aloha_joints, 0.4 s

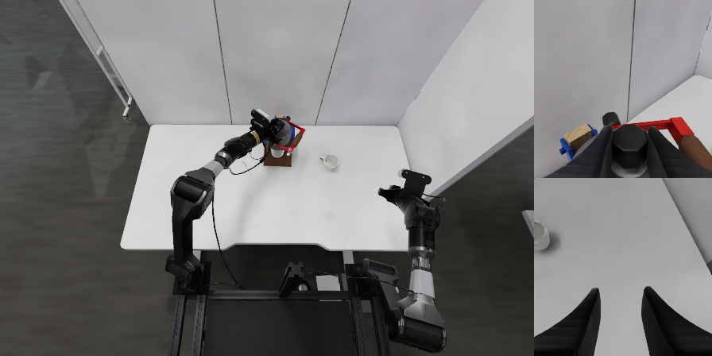R joints -14 49 -43 -1 46 2, 237 -371 255, 69 -16 -71, -27 -96 -5, 29. L joints -24 116 -84 59 -24 -52, 521 9 230, 70 -67 -25, -69 -72 2, 23. Camera -151 46 1043, 47 0 -88, 2 -100 1
[-0.412, 2.030, -1.474, 1.027, -0.423, -0.900, 0.24, -0.241, 0.848, -0.753, -0.013, 0.799, 0.029, 0.29]

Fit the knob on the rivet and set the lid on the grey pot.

[-0.417, 2.032, -1.477, 1.038, -0.427, -0.909, 0.00, -0.241, 0.848, -0.753, -0.013, 0.799, 0.029, 0.31]
